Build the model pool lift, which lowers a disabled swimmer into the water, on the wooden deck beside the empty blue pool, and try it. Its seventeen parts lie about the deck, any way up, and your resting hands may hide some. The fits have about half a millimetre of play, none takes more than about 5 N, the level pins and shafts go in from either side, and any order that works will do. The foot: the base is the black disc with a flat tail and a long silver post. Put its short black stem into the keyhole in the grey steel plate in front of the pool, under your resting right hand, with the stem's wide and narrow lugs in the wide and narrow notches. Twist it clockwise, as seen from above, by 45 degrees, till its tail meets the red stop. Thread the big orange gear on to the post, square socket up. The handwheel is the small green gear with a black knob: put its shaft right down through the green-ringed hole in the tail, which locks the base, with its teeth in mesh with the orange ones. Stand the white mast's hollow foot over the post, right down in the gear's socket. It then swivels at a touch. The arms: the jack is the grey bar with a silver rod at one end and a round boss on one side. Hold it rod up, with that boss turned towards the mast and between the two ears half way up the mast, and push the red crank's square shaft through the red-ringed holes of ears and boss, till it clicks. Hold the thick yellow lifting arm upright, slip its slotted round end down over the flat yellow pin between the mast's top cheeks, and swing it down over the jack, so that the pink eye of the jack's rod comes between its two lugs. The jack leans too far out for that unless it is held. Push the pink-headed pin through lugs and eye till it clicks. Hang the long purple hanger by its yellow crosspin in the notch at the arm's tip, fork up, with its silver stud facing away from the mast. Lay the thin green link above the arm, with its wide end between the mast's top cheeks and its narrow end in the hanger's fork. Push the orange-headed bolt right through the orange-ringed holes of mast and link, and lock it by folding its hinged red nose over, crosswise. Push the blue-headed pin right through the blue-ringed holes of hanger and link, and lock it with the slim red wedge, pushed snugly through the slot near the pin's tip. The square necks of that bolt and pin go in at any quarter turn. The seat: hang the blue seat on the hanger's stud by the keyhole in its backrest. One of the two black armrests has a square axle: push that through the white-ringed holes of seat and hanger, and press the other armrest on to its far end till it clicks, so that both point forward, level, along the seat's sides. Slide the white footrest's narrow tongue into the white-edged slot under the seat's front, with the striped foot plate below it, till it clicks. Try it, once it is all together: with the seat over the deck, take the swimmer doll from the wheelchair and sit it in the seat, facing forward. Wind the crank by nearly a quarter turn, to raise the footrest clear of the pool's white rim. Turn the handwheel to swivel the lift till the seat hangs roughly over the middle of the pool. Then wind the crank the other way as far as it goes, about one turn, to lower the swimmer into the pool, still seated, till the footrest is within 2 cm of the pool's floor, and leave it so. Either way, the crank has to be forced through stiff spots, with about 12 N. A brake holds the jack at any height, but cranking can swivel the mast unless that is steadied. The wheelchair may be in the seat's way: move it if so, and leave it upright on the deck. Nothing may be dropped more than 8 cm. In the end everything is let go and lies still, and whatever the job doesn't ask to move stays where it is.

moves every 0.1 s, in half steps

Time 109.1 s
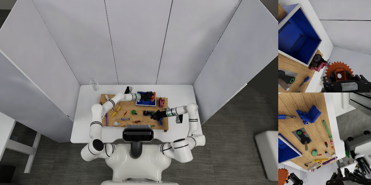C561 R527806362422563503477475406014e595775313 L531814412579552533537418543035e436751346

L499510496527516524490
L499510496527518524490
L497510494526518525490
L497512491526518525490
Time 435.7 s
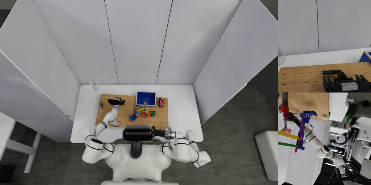C561 R513801332401493508491528404020e598777282 L460846420511559580599495489005e419778315

R515502510527492497500 L509436486495502486495
R515500510524494497500 L513438482495504483495
R514500509523494498500 L511438482496504484495
R515500510524494497500 L513438479495504483495
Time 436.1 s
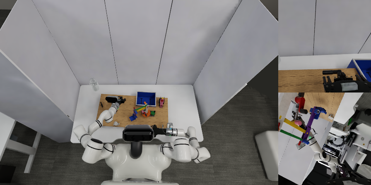C561 R516801334400494503495545411020e599778288 L464832416522560577597482487005e409772316

R514500512524494497500 L516438479494504481495
R508500506514496498500 L506464489496502490495
R507502504513496499500 L510460490497502491495
R511502506520496498500 L519446482496504484495
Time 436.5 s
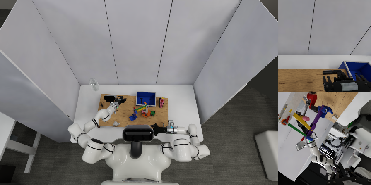C561 R518801336400495499498557418020e599777292 L467823412530560575595472485005e403766317

R511500512524494497500 L523430484495504480495
R507500507514496498500 L509460492498502489495
R507500507514496498500 L515460489496504487495
R511500509521494497500 L523450478491504481495
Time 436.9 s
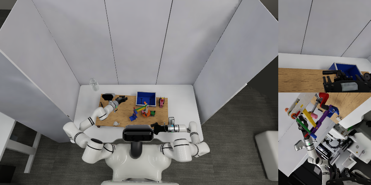C561 R520801338400497495502567426020e599777296 L471813409539559571590460484005e398759317

R511500512524494497500 L526438478492506480495
R511500512527494497500 L529444476491508478495
R511500512528494495500 L534446471487508474495
R510498510521494497500 L526456481491506481495
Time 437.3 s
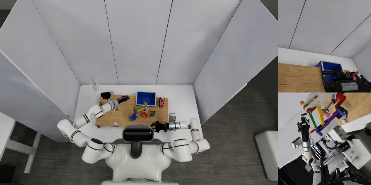C561 R522801340400501491506580441020e600775301 L477802403551557564582445484005e392749319

R510500510524494497500 L528460477489506480495
R511500515533492497500 L537458466484510474495
R507498510520496498500 L526468478489508483495
R507498510521496497500 L523470484489504483495
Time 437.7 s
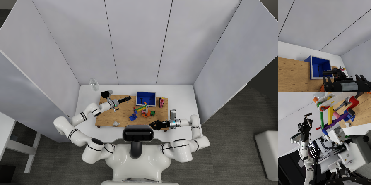C561 R524801342401504488509589456020e600774306 L484796398563554556572432485005e390740320

R508500512531492495500 L535468470484508477495
R509498516536492494500 L539460466481510471495
R509498516536492494500 L538456470477508469495
R511498517537492496500 L542462463473508468495
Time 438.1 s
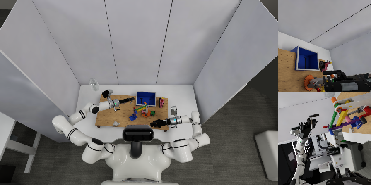C561 R525800345402511484514597481020e601772309 L492788391576547544557418489005e390738320

R508498517535490497500 L545468458474510469495
R509498516534492496500 L544474456474512469495
R509498516536492494500 L544474459476512471495
R511498517537492496500 L545484458476512471495
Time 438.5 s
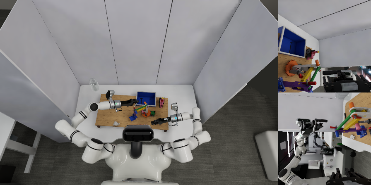C561 R527800348403518482517598509020e601769313 L500782382588536530538407500005e392750318

R509498519537492496500 L544488459477514472495
R508498517536492494500 L543498458474514475495
R507500516536492494500 L545504458474514475495
R505500517537492496500 L545518458475516476495
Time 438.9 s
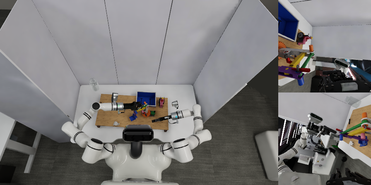C561 R528800351405525482518592535020e602767315 L509783374596524515522403514005e399760319

R505500517537492496500 L545528458474518478495
R505500517536492494500 L544532459474518481495
R505500514531494495500 L541530462478518482495
R504500510523496498500e497504500 L529522473485514487495
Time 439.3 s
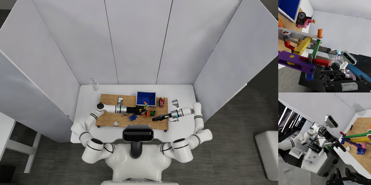C561 R529799355406532485518580557020e603766316 L516790367599513501512405528005e409769321

R503502509521496497500e496506498 L525516477488510490495
R498504507523494498500 L522514480489508491495
R500502508520496498500 L520514481489508491495
R500502506511498498500 L513506488493506496495
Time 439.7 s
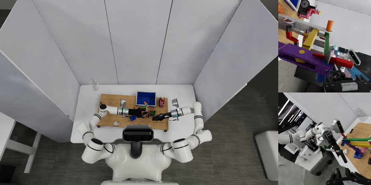C561 R529800356407535486517571568020e602767315 L520793364600507495509407535005e415772322

R500502508521496497500 L507500493
R498504513533492497500
R498504513534492496500
R498504513531494495500
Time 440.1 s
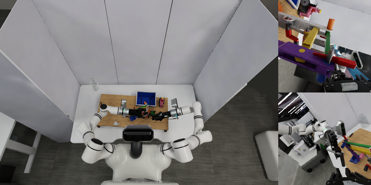C561 R529800358409540490515554583020e603767315 L520793364600507494509407535005e416772323

R500502508523496498500
R500504508523496498500
R497504511527494497500
R498502510521496497500
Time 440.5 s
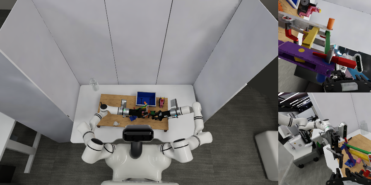C561 R528801360410543494512538592020e603768313 L520793363600507494509407535005e416772323

R500500506510500499500
hold
hold
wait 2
R486506499
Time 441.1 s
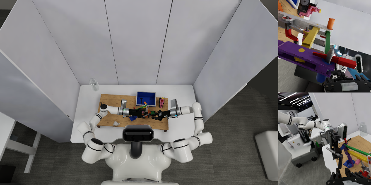C561 R528801361410544495512535593020e603768312 L520793363600507494509407535005e416772323

R475510499
R476508498500502503500
R480508499
R485508498
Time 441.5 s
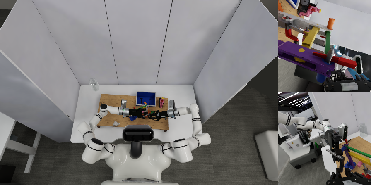C561 R524803361410543496513535593020e601770311 L520793363600507494509407535005e416772323

R485506498
R490506498
R490506498
R489506500
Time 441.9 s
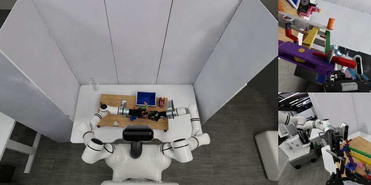C561 R521804361410543496513535593020e600771311 L520793363600507494509407535005e416772323

R489504500
R493504498500500500491
R493502498500500500491
R496502498499500499483
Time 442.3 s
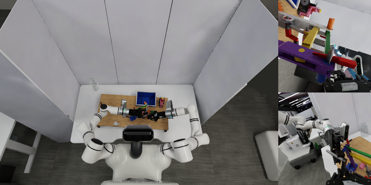C561 R520804361410543497513535593011e600772311 L520793363600507494509407535005e416772323

R499502499499498499487
R500502500500498500490
R500500500500500500490
R501500499500500500490
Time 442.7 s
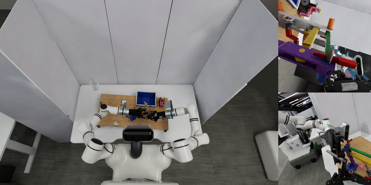C561 R520804361410543496513536593010e599772312 L520793363600507494509407535005e416772323

hold
hold
hold
hold
L500500500500500500514
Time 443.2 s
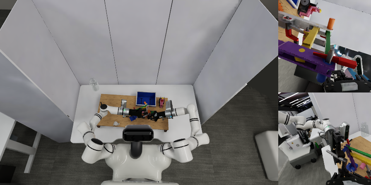C561 R520804361410543496513535593010e600772312 L520793363600507494509407535006e416772323

L500500500500500500508
L499498501500500500505
L497498500
L480498502
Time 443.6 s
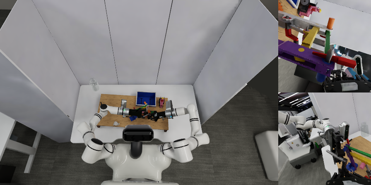C561 R520804361410543496513535593010e600772312 L520793363600507494509407535013e416772323

L467498503
L464502506
L472502505
L477500505
